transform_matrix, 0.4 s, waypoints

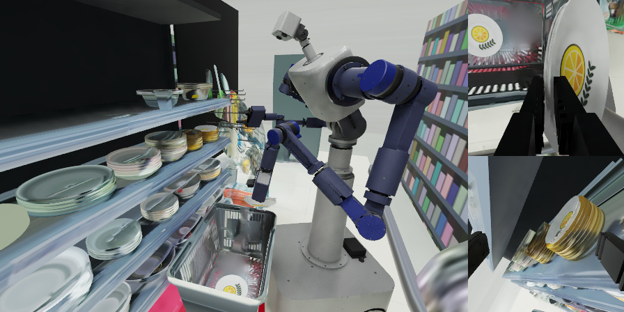R 310 -401 121, 98 20 4, 14 -52 -84, 69. L 314 235 -70, 7 -34 -94, -37 -88 29, 6. Camera 484 982 377, -9 -93 -34, -99 10 0
right matrix: 0.151 0.141 0.978 0.310 -0.828 -0.523 0.203 -0.401 0.541 -0.840 0.038 0.121; gripper: 0.069
left matrix: 0.925 -0.372 0.073 0.314 -0.328 -0.881 -0.340 0.235 0.191 0.290 -0.938 -0.070; gripper: 0.006

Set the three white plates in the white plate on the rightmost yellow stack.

right matrix: 0.151 0.141 0.978 0.310 -0.828 -0.523 0.204 -0.401 0.540 -0.841 0.038 0.121
left matrix: 0.935 -0.318 0.160 0.354 -0.206 -0.850 -0.484 0.110 0.290 0.420 -0.860 -0.034; gripper: 0.000
